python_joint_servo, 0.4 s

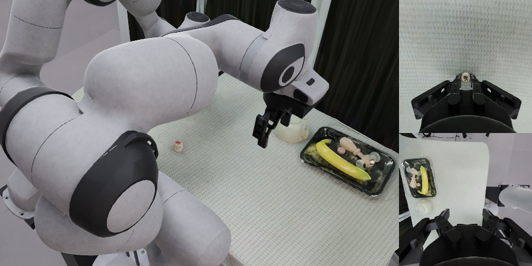R joints 0 -40 -1 -154 -1 114 45, 334 -257 313, 0 -1 -100, -100 -1 0, 85. L joints -5 29 -3 -126 3 155 35, 545 171 21, 0 0 -100, -100 0 0, 22. Camera -274 -567 1021, 51 45 -73, 67 -74 0
right.servo_j([-0.004, -0.693, -0.010, -2.680, -0.020, 1.984, 0.778])
right.gripper.move(0.085)
left.servo_j([-0.093, 0.501, -0.044, -2.199, 0.049, 2.699, 0.612])
left.gripper.move(0.022)

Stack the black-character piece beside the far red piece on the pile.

left.servo_j([-0.098, 0.411, -0.051, -2.246, 0.044, 2.656, 0.604])
left.gripper.move(0.000)
